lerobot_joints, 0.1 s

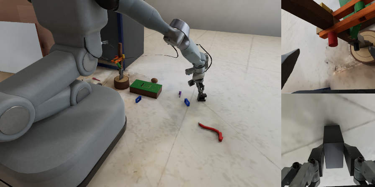R joints -20 45 -39 28 -44 26 -38, 460 -642 50, 10 -23 -97, 91 40 0, 29. L joints -26 -30 111 -112 -10 -5 -12, 394 74 288, 40 -73 -55, -74 10 -67, 101. Camera -670 -640 755, 76 33 -56, 40 -92 0
{"right_j1.pos": -19.8, "right_j2.pos": 45.0, "right_j3.pos": -39.5, "right_j4.pos": 27.7, "right_j5.pos": -43.7, "right_j6.pos": 25.8, "right_j7.pos": -38.3, "right_grip.pos": 29, "left_j1.pos": -25.9, "left_j2.pos": -29.9, "left_j3.pos": 111.1, "left_j4.pos": -111.9, "left_j5.pos": -10.5, "left_j6.pos": -5.5, "left_j7.pos": -12.1, "left_grip.pos": 100}

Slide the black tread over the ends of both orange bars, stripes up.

{"right_j1.pos": -19.8, "right_j2.pos": 40.9, "right_j3.pos": -38.6, "right_j4.pos": 35.0, "right_j5.pos": -41.9, "right_j6.pos": 24.3, "right_j7.pos": -42.3, "right_grip.pos": 0, "left_j1.pos": -25.9, "left_j2.pos": -29.9, "left_j3.pos": 111.1, "left_j4.pos": -111.9, "left_j5.pos": -10.5, "left_j6.pos": -5.5, "left_j7.pos": -12.1, "left_grip.pos": 100}
